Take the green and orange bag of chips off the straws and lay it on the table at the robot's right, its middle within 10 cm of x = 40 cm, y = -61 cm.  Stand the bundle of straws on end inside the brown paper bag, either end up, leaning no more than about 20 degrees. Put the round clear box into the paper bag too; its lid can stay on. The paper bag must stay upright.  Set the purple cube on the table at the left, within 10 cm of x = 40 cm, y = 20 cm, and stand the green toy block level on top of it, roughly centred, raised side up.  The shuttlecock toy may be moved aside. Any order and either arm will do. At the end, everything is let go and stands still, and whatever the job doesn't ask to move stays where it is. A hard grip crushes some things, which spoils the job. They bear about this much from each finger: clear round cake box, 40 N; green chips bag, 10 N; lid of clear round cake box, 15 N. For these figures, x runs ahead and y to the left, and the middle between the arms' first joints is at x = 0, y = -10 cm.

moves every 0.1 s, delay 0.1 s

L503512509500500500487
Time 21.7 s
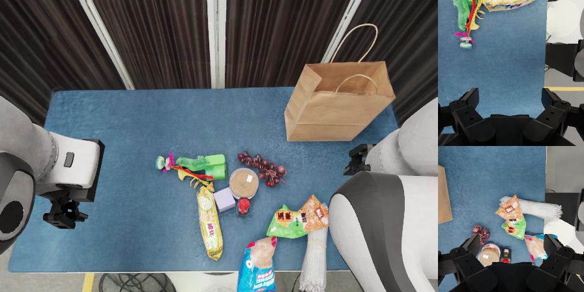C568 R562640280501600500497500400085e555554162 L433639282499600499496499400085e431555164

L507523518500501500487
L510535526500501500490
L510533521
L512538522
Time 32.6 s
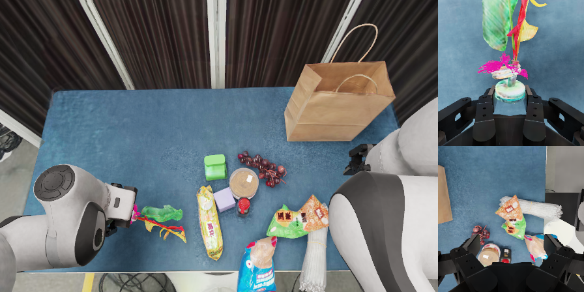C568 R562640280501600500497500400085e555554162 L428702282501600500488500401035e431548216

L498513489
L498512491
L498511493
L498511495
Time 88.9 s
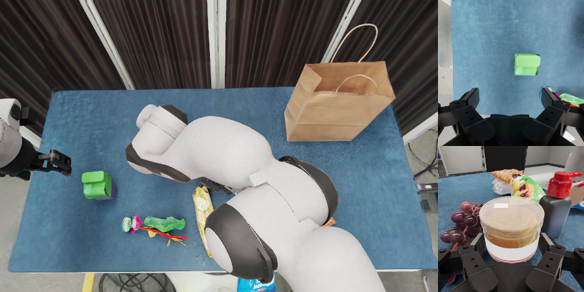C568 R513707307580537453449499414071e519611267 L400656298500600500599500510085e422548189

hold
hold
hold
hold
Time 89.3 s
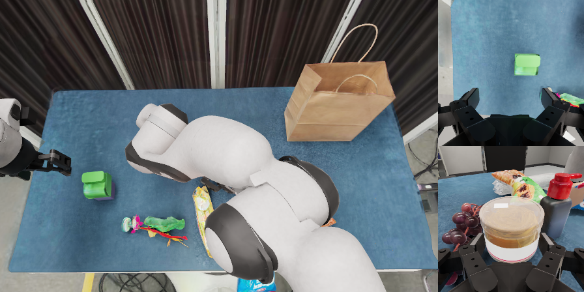C568 R513706307580537453449500414071e519610267 L400656298500600500599500510085e422548189

hold
R497490502
R495478505
R494461507
R495447507
R495431507
R496422507
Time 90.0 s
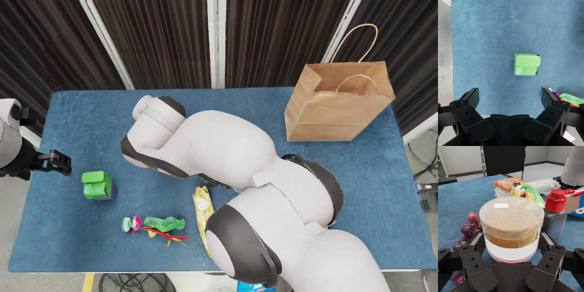C568 R512697309579538452448501415071e520606266 L400656298500600500599500510085e422548189

R497418507497495501490
R499417508496491503490
R502433507495484505490
R505448506494478507490
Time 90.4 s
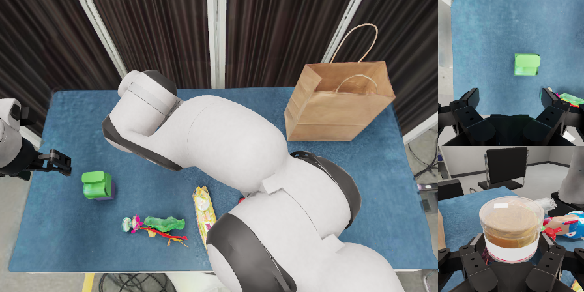C568 R510674312579541455451500413071e521594261 L400656298500600500599500510085e422548189

R508464505494474507490
R509476505494472508490
R510481505494471509490
R511482506494471510490
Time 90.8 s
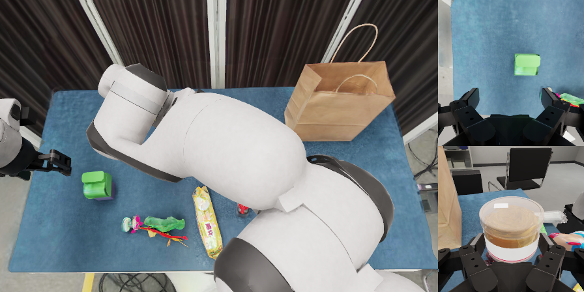C568 R510663314584546470470493405071e524581254 L400656298500600500599500510085e422548189

R512480507494471510490
R512478507495471510490
R511477507495471510490
R510477506495470509490
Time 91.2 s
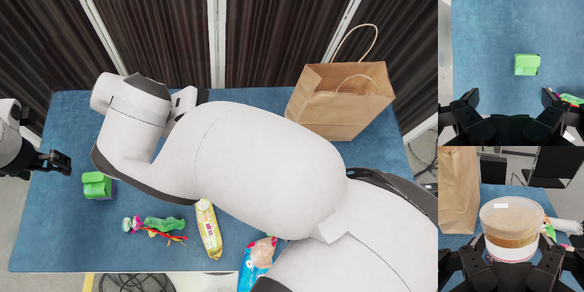C568 R512659316583555489496486401071e530569246 L400656298500600500599500510085e422548189

R510477506495470509490
R509477506496470509490
R509477507496470509490
R509476507496470508490
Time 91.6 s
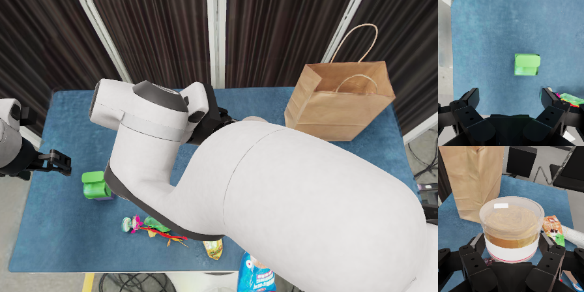C568 R514654318576565507523483404071e537559234 L400657298500600500599500510085e422548189

R508475507496470508490
R507475507497470508490
R506475506497470508490
R505476504496470508490
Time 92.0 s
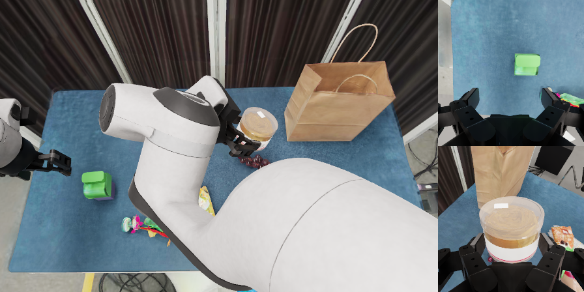C568 R515648320564573524549485414071e543552220 L400657298500600500599500510085e422548189

R505476503496471508490
R505476504496471508490
R505476504496471508490
R505476505496471508490
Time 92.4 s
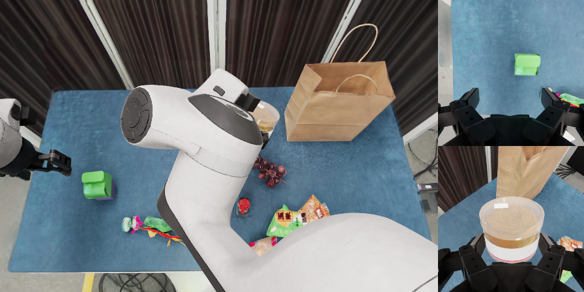C568 R516643322548580536571488431071e547548206 L400657298500600500599500510085e422548189

R505476505496472509490
R505476506496472509490
R511475512494472508490
R516474517492472508490
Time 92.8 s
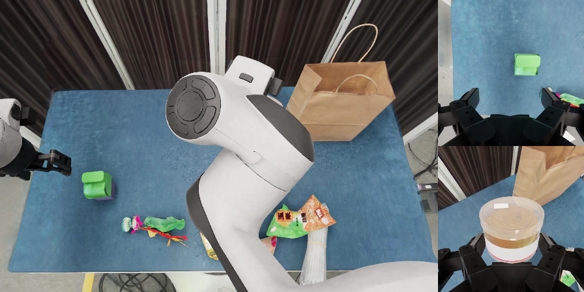C568 R519638323528587541587495451071e551547196 L400657298500600500599500510085e422548189

R521475523490475506490
R524477528489478505490
R521479530489482504490
R521481533487484502490
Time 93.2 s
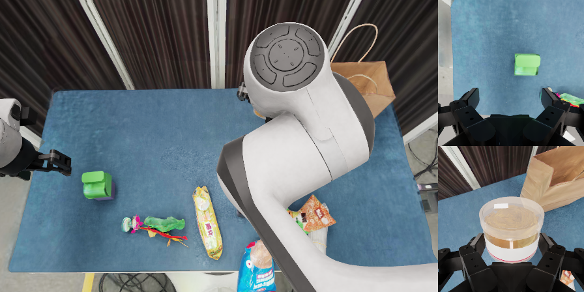C568 R528631328512592537595500470071e554547194 L400657298500600500599500510085e422548189

R521484536485486501490
R522485540484487500490
R515490536487489500490
R517490537488489500490
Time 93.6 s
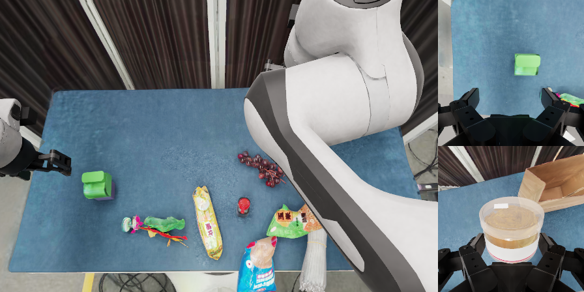C568 R538626334505596527598501479071e556547201 L400657298500600500599500510085e422548189

R521491537487489500490
R527488539485489500490
R523489535488490500490
R527492534489491500490
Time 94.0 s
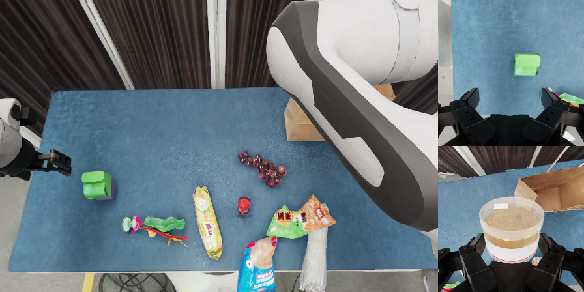C568 R546623340502599516599501485071e556548211 L400657298500600500599500510085e422548189

R530495532489491500490
R535496531489491500490
R528496528491492500490
R532499525493493499490
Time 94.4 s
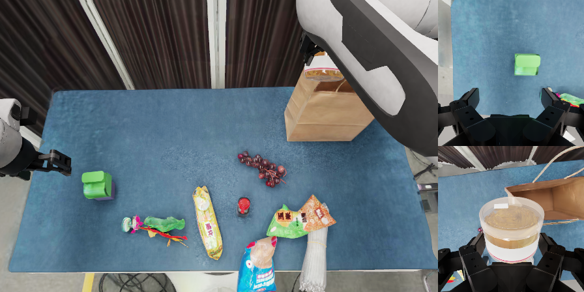C568 R556622346500600507599501490071e556550221 L400657298500600500599500510085e422548189

R534502521494493499490
R537503517494493500490
R532503515495494500490
R529503513496495500490
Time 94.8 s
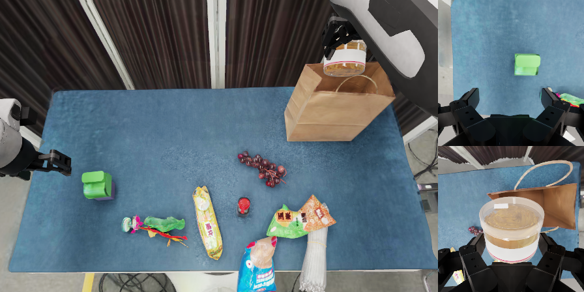C568 R567622349500600503600501492071e557553227 L400657298500600500599500510085e422548189

R523503511497495499490
R519504510497495499490
R516503509497495500490
R514503509497495500490
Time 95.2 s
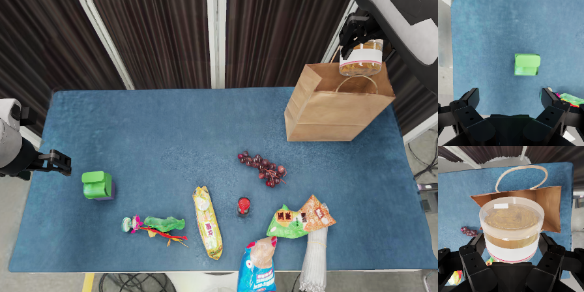C568 R574623350500600502600500493071e559554229 L400657298500600500599500510085e422548189

R511502508497496500490
R510502508498496499490
R508502508498496499490
R508502509498495499490
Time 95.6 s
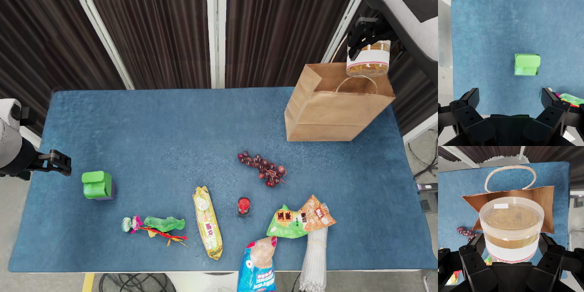C568 R579624350499600502600501493071e560554230 L400657298500600500599500510085e422548189

R509502509498495499490
R507502509498495499490
R505501509498496500490
R503501510498496500490
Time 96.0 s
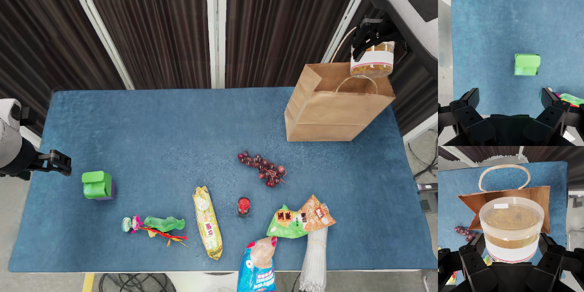C568 R581625349500600501600501493071e560554230 L400657298500600500599500510085e422548189

R501500510498496500490
R500500510498496499490
R500500510498495499490
R500500509499496499490
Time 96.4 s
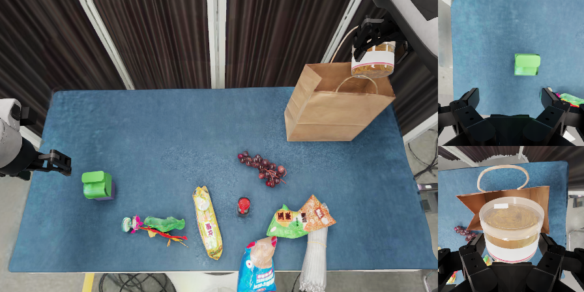C568 R581625350499600501600501494071e560555231 L400657298500600500599500510085e422548189

R500498508
R500496505
R500495502
R500496500
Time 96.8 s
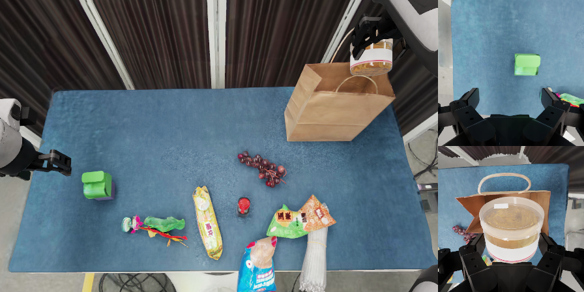C568 R581626352500600500600500497071e560556234 L400657298500600500599500510085e422548189

R500498499
R500500498
R501501497
R501501497
R501501497
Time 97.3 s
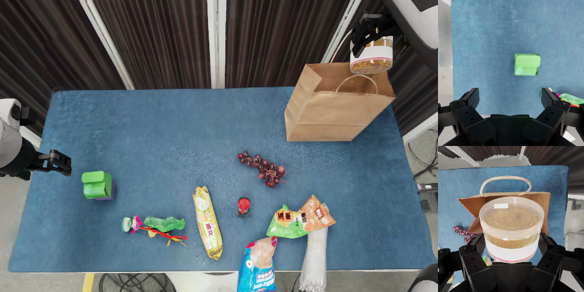C568 R581625352500600500600500497071e560556234 L400657298500600500599500510085e422548189

R500501498
R500501498
R500501498
R500501498
R500500498
hold
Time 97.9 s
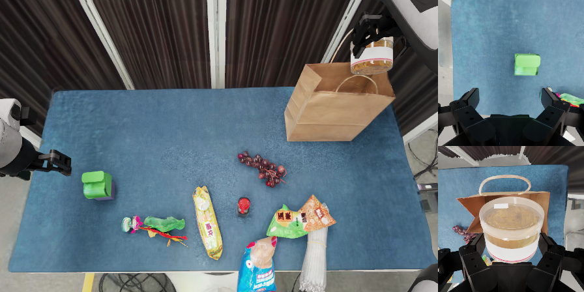C568 R581625352500600500600500497071e560556234 L400657298500600500599500510085e422548189

hold
hold
hold
hold
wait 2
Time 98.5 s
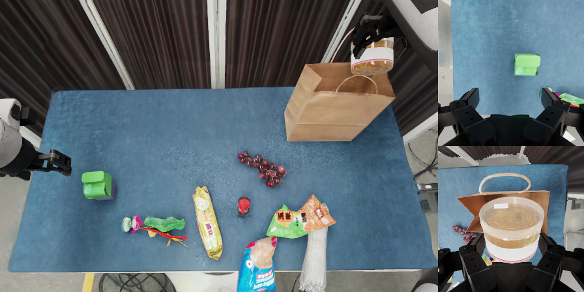C568 R581625352500600500600500497071e560556234 L400657298500600500599500510085e422548189

hold
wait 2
R502512501
R505524501
R506536500
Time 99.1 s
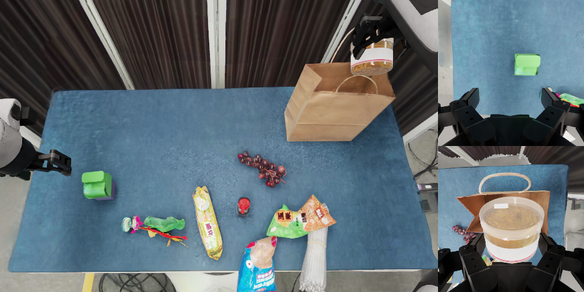C568 R582626352500600500600500497071e560556233 L400657298500600500599500510085e422548189

R506544499
R505547500
R503549501
R502549503
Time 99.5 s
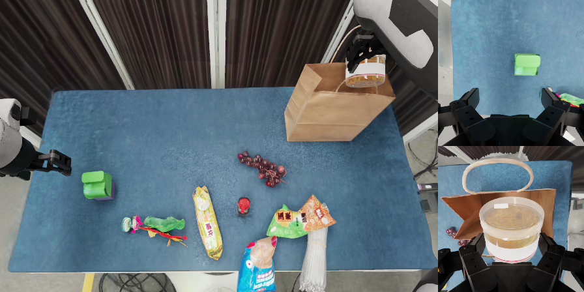C568 R583638351500600500600500496071e560556234 L400657298500600500599500510085e422548189

R502550504
R502550505
R502551505
R502540505
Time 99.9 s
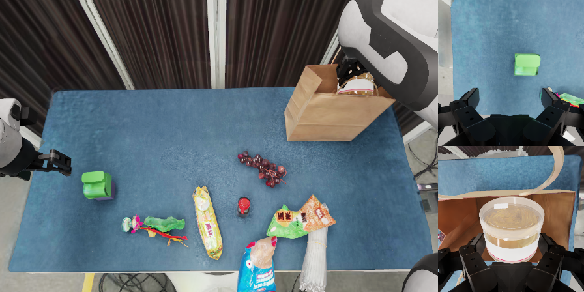C568 R583652350501600500600499497071e560557236 L400657298500600500599500510085e422548189

R502541505
R502543506
R502540506
R502545506
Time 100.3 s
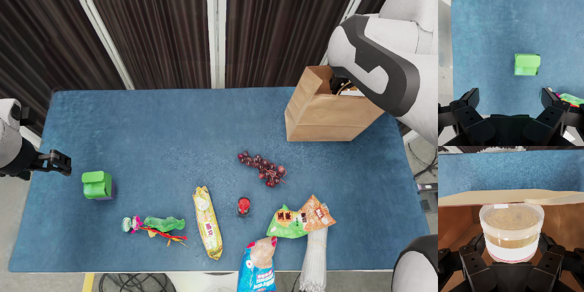C568 R583664350502600500600498497071e561559240 L400657298500600500599500510085e422548189

R502545506
R501543506
R501532506
R501527506
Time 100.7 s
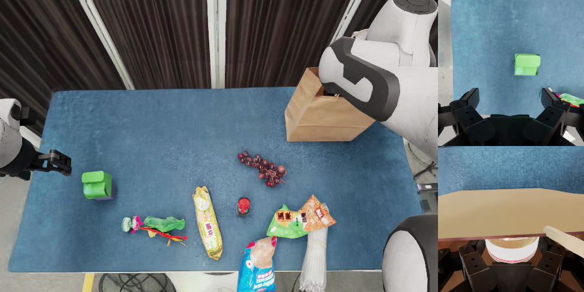C568 R583675350502600500600498497071e561562244 L400657298500600500599500510085e422548189

R501523507
R501521507
R501520506
R501519506
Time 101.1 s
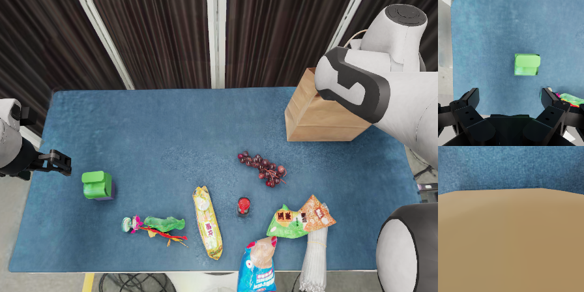C568 R583681350502600500600498497071e561564246 L400657298500600500599500510085e422548189

R502518506
R502517506
R502516506
R502516505
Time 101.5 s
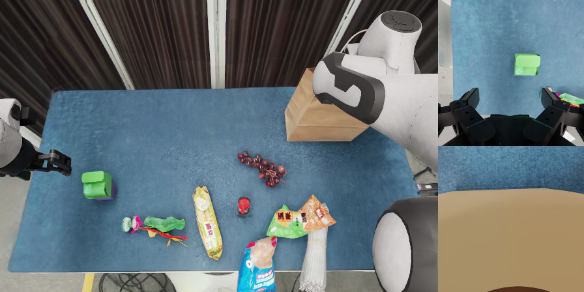C568 R583685351502600500600498497071e561565248 L400657298500600500599500510085e422548189

R501513505
R501511505
R501508505
R502507505
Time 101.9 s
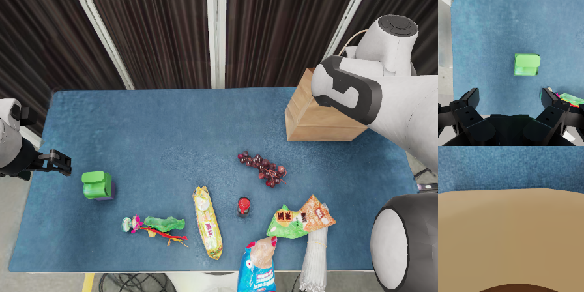C568 R583687351502600500600498497071e561566249 L400657298500600500599500510085e422548189

R502506505
R502506505
R502506505
R501504505
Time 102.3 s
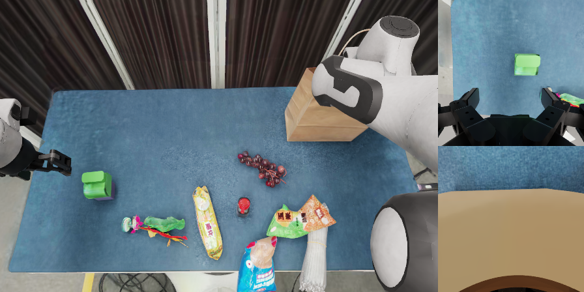C568 R583688351501600500600499497071e562566249 L400657298500600500599500510085e422548189

R501503504
R500502504
R500500502
hold
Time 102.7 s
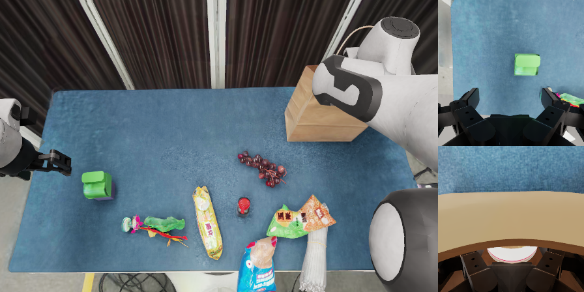C568 R583689352500600500600500497071e562567250 L400657298500600500599500510085e422548189

R500498500
R500497500
R500498499
R500498499
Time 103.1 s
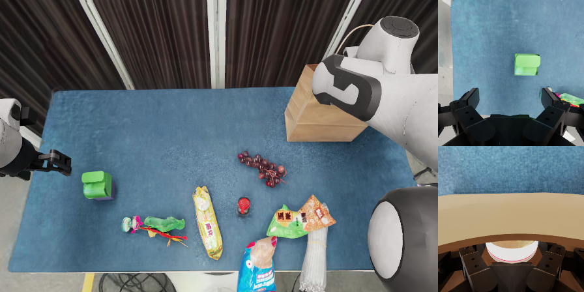C568 R583689352500600501600500497071e562568251 L400657298500600500599500510085e422548189

R500499498
R499499498
R499499498
R499499498
R499499498
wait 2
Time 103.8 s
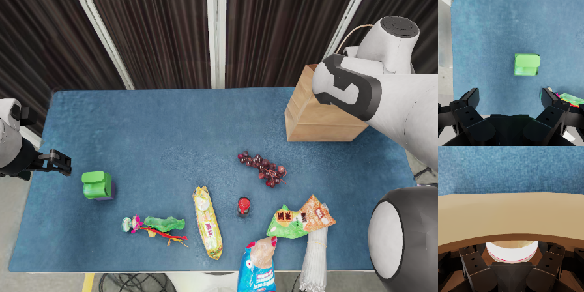C568 R583689352500600500600500497071e562568251 L400657298500600500599500510085e422548189

hold
R500499499500501500514
R500499499500501500510
R500499499500501500510
hold
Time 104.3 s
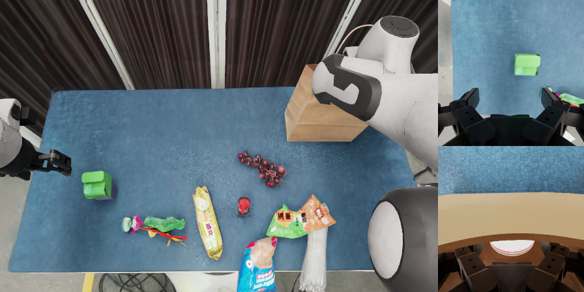C568 R583689352500600500600500497079e562568251 L400657298500600500599500510085e422548189

hold
hold
hold
hold
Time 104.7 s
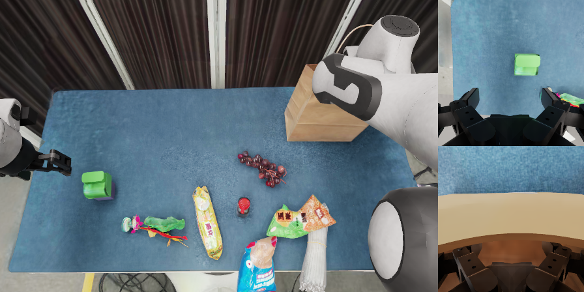C568 R583688352500600500600500497081e562568251 L400657298500600500599500510085e422548189

hold
hold
hold
R500479499
R500457500
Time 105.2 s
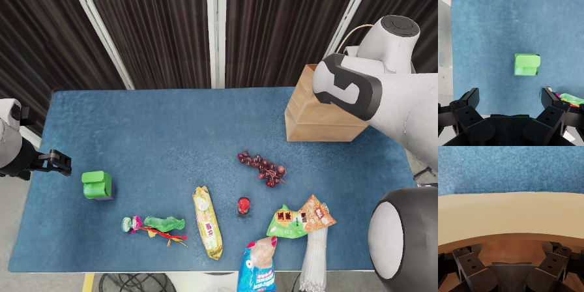C568 R583688352500600500600500496081e562567250 L400657298500600500599500510085e422548189

R500437501
R501424502
R503420502
R504422502
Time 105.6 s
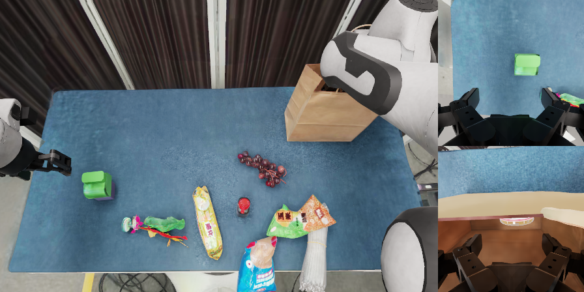C568 R582672352498600500600502496081e562562244 L400657298500600500599500510085e422548189

R505426502
R505429503
R506431504
R506431506
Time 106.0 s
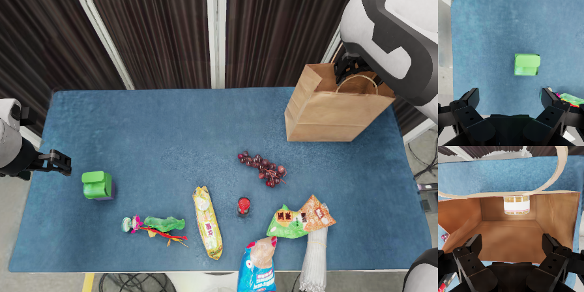C568 R582648352497600500600503496081e561557236 L400657298500600500599500510084e422548189

R506431507
R506432507
R506454507
R506476508
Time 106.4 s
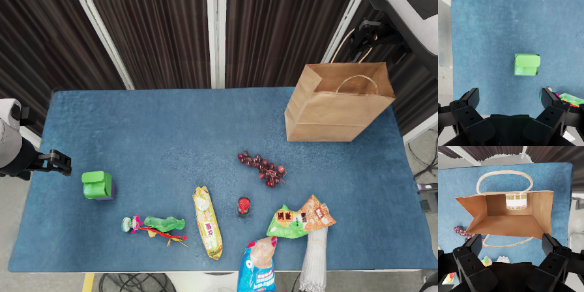C568 R582626351497600501600503496081e561556233 L400657298500600500599500510084e422548189

R506494508499500497500
R506504507498500497500
R506506508499500497500
R506505509
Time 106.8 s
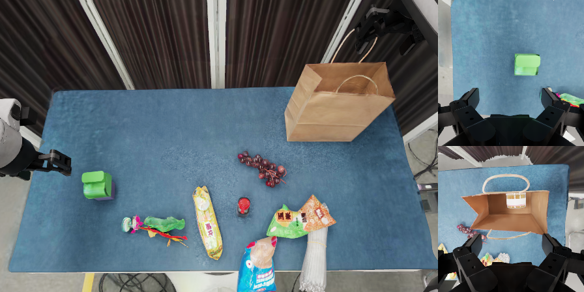C568 R582621351498600500600502496081e561555233 L400657298500600500599500510084e422548189

R505504509
R503502508
R501500505
R500499503
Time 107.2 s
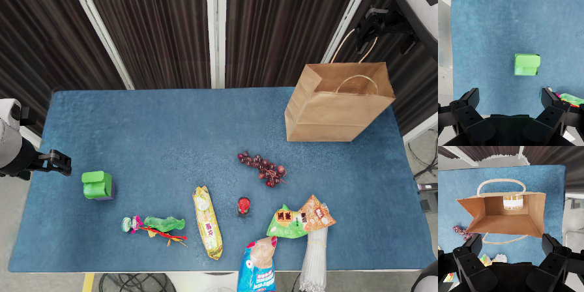C568 R583623353500600500600500496081e561557235 L400657298500600500599500510084e422548189

R499498500
R499498499
R499499498
R499500498
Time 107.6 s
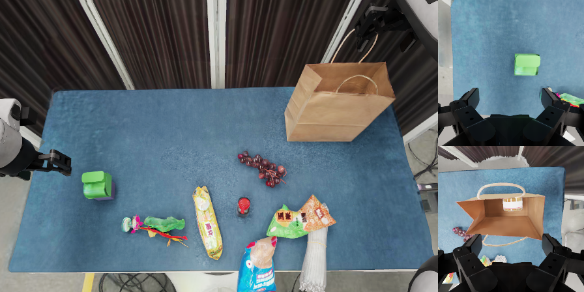C568 R583623354500600500600500496081e561557235 L400657298500600500599500510084e422548189

R499500498
R500500498
R500500498
R500500498
R500500498
R502501483
R505502468
R507502454
R507502447
R505502444
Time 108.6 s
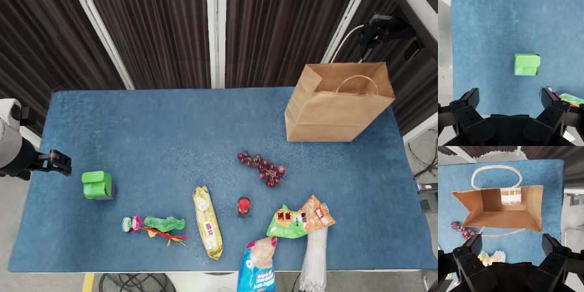C568 R585623347500600498600500495081e561555230 L400657298500600500599500510084e422548189

R504504442502499501500
R502505455
R500508456501498501494
R498511456501498500494
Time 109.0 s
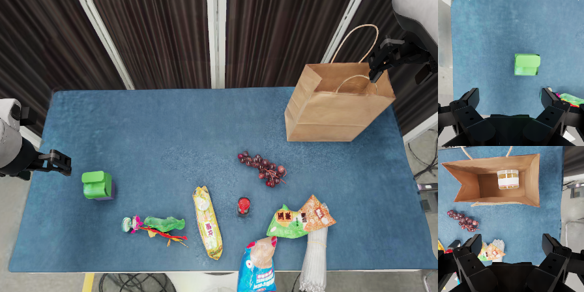C568 R586623333500600497600500494080e561550218 L400657298500600500599500510084e422548189

R497514452500499500500
R497512462
R493513461501500501500
R490514460500501501500
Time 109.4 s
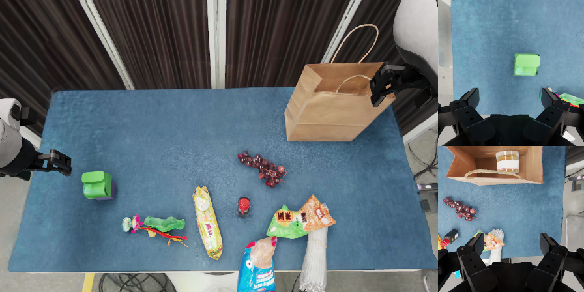C568 R585626321500600494600500494075e560548209 L400657298500600500599500510084e422548189

R488517455499502501500
R489515465
R487515464499502501500
R484516462499502501500
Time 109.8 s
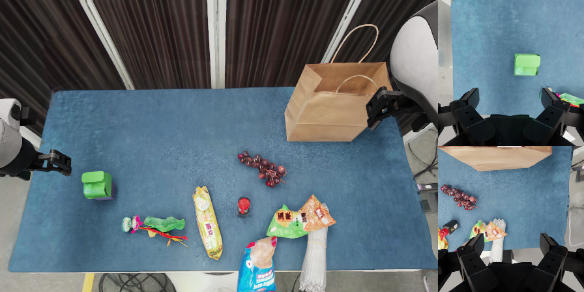C568 R583630311499599490600500492075e559547201 L400657298500600500599500510084e422548189

R482519458498502500500
R485515466
R484516463499502500500
R483516461498502501500
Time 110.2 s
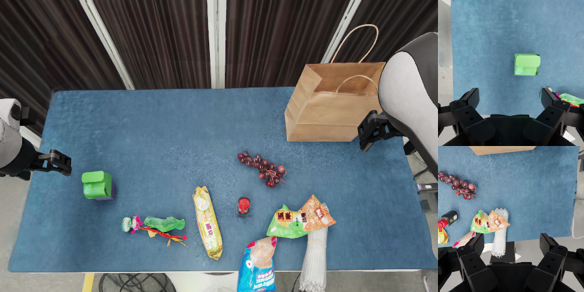C568 R579634301499599486600500490075e558547194 L400657298500600500599500510084e422548189

R481518457498503501500
R484515465
R483515462498502501500
R482515460497502501500
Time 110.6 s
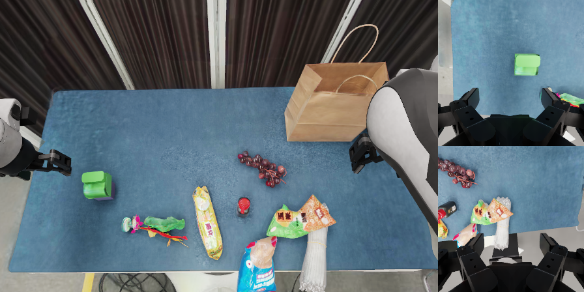C568 R575639291498598482599500488075e557547187 L400657298500600500599500510084e422548189

R480517455496502502500
R483514464498502502500
R482514462498502502500
R480515460497502502500
